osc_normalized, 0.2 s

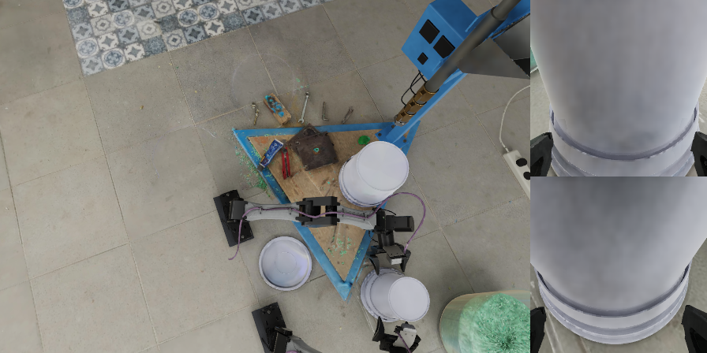R 400 -330 40, 41 70 -58, 86 -51 -1, 90. L 470 -162 45, -22 -94 -25, -97 23 0, 90. Camera 42 10 1262, 10 26 -96, 94 -35 0

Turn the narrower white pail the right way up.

[0.002, 0.041, 0.014, 0.033, -0.009, 0.011, -1.00, -0.040, -0.047, 0.010, -0.012, 0.003, -0.026, -1.00]
